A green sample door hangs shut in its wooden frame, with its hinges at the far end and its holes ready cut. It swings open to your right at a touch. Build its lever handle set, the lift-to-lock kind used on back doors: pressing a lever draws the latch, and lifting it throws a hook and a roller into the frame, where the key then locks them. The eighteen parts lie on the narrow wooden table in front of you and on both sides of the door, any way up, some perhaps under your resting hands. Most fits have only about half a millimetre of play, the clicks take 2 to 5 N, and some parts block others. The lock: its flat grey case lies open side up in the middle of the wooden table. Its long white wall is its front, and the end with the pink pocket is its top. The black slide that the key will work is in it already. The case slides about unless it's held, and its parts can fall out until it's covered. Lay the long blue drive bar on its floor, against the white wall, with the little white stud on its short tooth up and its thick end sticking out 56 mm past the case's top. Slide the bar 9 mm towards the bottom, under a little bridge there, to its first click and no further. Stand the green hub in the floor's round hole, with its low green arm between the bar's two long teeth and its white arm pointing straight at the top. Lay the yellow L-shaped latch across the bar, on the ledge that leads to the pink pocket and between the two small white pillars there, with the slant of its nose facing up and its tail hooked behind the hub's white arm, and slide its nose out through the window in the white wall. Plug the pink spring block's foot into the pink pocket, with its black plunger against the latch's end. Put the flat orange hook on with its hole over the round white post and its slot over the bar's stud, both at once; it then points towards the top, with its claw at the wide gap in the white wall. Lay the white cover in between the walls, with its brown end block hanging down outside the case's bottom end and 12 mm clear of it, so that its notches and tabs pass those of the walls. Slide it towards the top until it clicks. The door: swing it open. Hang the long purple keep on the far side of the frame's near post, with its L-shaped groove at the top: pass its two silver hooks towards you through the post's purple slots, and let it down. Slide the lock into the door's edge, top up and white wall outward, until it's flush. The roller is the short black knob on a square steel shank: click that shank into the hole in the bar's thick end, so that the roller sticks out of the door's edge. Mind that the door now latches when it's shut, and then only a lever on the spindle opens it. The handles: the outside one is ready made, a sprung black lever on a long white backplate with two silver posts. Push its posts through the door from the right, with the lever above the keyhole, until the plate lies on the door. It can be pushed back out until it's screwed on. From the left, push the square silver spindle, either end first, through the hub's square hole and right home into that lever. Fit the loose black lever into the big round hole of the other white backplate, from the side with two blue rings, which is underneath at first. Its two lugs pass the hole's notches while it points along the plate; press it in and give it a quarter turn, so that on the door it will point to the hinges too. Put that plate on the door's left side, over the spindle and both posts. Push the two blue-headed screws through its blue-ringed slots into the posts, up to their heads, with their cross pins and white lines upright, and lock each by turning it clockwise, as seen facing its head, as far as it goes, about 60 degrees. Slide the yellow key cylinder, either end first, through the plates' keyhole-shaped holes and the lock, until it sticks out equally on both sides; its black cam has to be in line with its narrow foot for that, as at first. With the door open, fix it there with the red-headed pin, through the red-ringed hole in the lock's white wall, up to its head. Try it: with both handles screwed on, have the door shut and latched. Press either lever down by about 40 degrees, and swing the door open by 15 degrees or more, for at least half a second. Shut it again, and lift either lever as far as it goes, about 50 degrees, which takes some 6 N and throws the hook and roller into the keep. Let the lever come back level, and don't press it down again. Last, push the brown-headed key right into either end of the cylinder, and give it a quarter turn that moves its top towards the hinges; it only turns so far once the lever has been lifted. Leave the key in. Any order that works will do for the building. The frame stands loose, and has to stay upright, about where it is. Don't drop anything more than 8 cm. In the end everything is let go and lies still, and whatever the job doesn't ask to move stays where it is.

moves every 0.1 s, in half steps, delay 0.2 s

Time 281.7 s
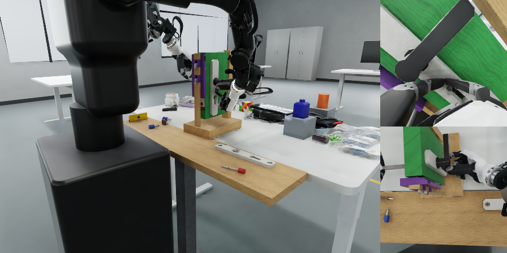C517 R527541500429500570550571550000e533471411 L499530526513597479571506571009e441425520

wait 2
L504500495
L508500493
L510500490
L506502492
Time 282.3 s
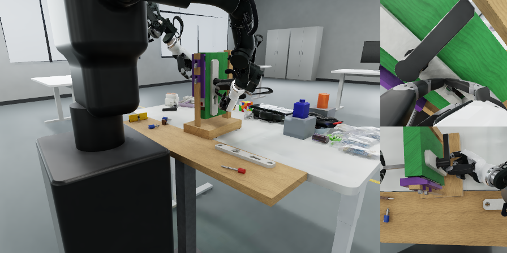C517 R527541500429500570550571550000e533471411 L499530526513597479571506571009e442425519

L506502492499500502496e512496479
L506502492e513494477
L512498491
L507500495
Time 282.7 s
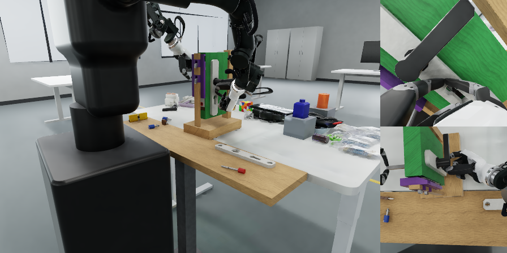C517 R527541500429500570550571550000e533471411 L501530524513597478570507571009e443425517

L507500495
L507500495497500500496
L506500492
L504502495e507498488
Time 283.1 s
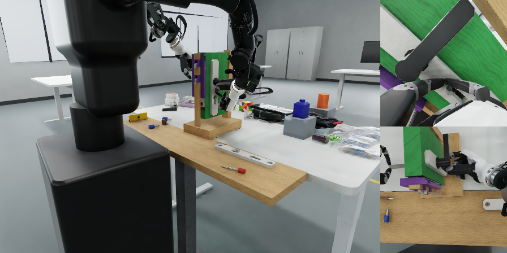C517 R527541500429500570550571550000e533471411 L502530523513597478570506571009e445425515

L505504494e508500486
L507500495
L509500492
L507500491
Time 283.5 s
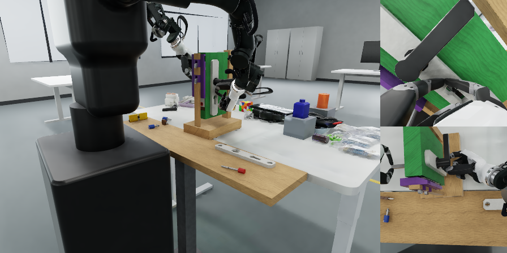C517 R527541500429500570550571550000e533471411 L504530522513597477570507571009e446425514

L506500492
L506500492
L509500492
L508502493
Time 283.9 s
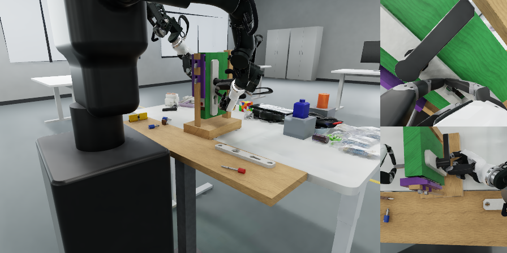C517 R527541500429500570550571550000e533471411 L505530520513597477570507571009e446425513

L508502493
L509502492
L506502492
L505502494
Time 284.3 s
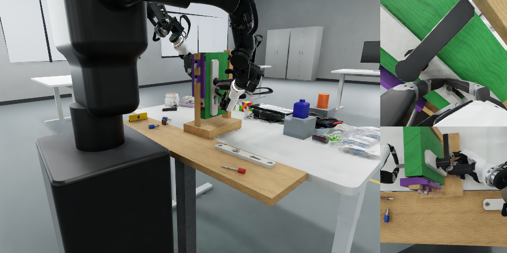C517 R527541500429500570550571550000e533471411 L507530519513597477570507571009e447426512

L506500492
L508500493
L507502495
L507502495
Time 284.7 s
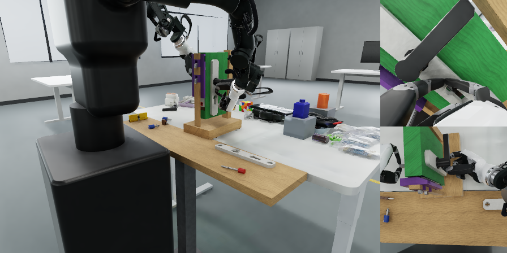C517 R527541500429500570550571550000e533471411 L508530517513597477570507571009e448426511

L506502492
L507502491
L510502490
L508502493
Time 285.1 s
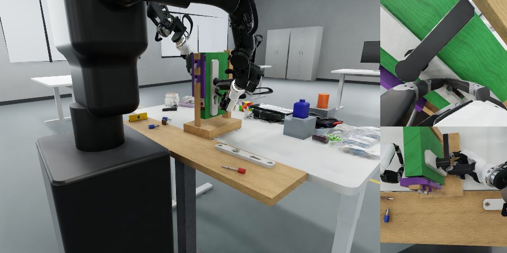C517 R527541500429500570550571550000e533471411 L509530516513597478570507571009e449426510

L506502492
L507502491
L506502492
L510500490
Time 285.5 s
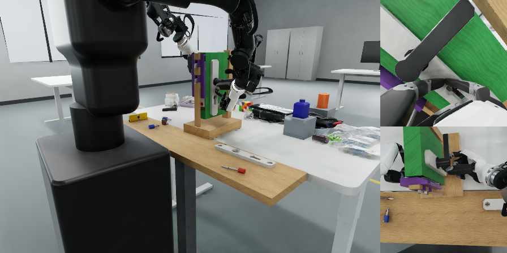C517 R527541500429500570550571550000e533471411 L510530515513597478570507571009e450427509

L513500487
L500500500500500500496
L500500500
hold
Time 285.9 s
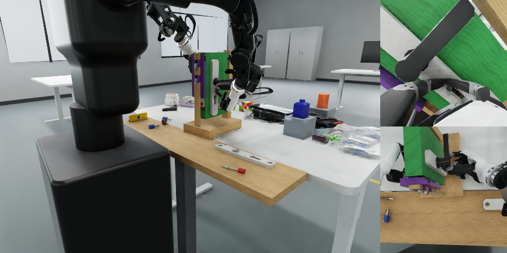C517 R527541500429500571550571550000e533471411 L511530514512597478570507571009e451427508

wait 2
L501500498
L502500497
L502500497
L502500497501502498496
L504500495
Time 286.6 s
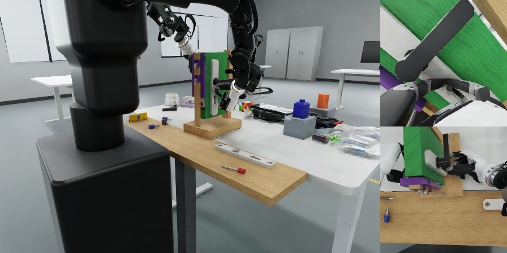C517 R527541500429500570550571550000e533471412 L511530514512597478570507571009e451427508

L506500492
L507500491
L507500491
L506500492
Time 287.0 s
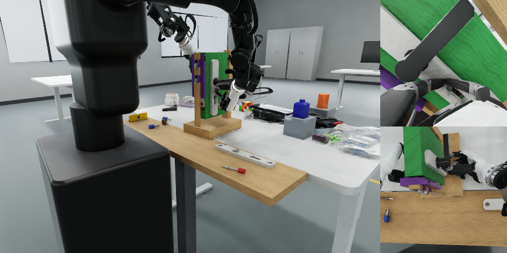C517 R527541500429500570550571550000e533471412 L512530513513597479570506571009e451427507

L505500494
L505500494498502499496
L505500494
L505500494
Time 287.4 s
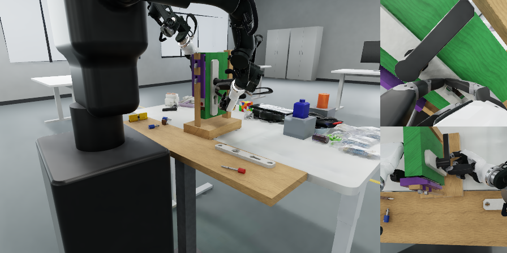C517 R527541500429500570550571550000e533471412 L513530512513597479570506571009e452428507

L505500494
L505500494
L505500494
L505500494
L505500494
L505500494
L503500492
L502500497
L502500501500500500496
L502500501500500500514
L500500500500500500510
L501500498500500500506
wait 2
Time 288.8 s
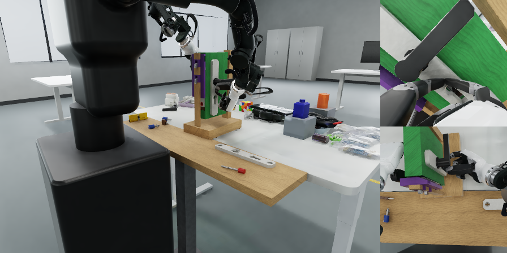C517 R527541500429500571550571550000e533471412 L513530513512597479570506571010e452428507

hold
L500498500500500500513
L499496502500500500513
L498496503500500500508
hold
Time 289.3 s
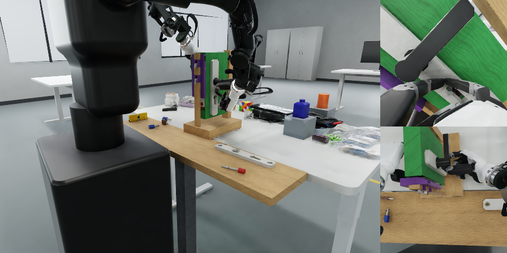C517 R527541500429500570550571550000e533471412 L513530512513597479570506571015e452428507

hold
hold
R519500479500500497514 L493492505
R539500457498500496507 L491484508
R542502459 L494486508
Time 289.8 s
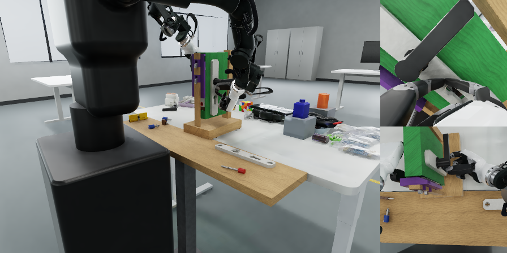C517 R527541500429500570550571550000e533470411 L513529513513597479570507571018e451427507

R533496458494496485532 L485490526501496498500
R521492448491490473533 L473490545501492498500
R524486453492492471540 L465506557502488497506
R518486464494494475529 L467524558501486496506
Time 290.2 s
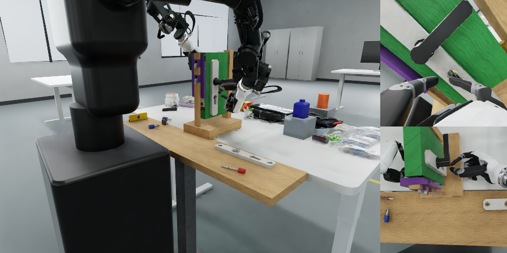C517 R532542491427507568553569550022e534467407 L510527516513597479569506572018e449425509

R515490468493494477517 L464540556501484498505
R513494467493492477507 L465540557501484498506e505524522
R515498468494492475505 L464540556501484498506
R512502469495492478500 L464540558501482498500
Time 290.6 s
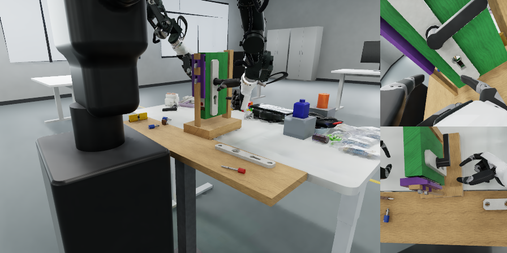C517 R534541484425524562561561550053e535459404 L505531528519597482562503579020e447427514

R510506467495492478500 L464542556500484497505
R512510466493494477500 L465540557500484497505
R510510467492494478500 L464540558501484498505
R509510469495492478500 L467538558501484498506
